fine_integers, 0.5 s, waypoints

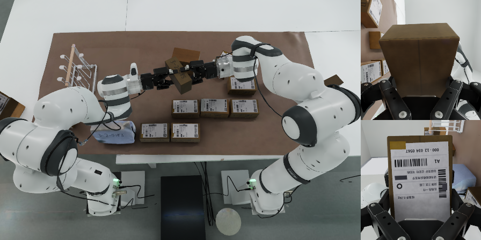R 427 15 253, -18 98 -3, -2 -4 -100, 88. L 424 30 252, 18 -98 -1, -2 -2 100, 79. Camera -140 10 1135, 37 1 -93, -1 -100 -1
42665,1538,25317,-16029,-1186,1616,8840,42363,2960,25245,15813,1279,1567,7879

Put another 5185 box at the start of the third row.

43111,2019,25194,-15782,-1358,1602,8840,42363,2960,25245,15813,1279,1567,3910
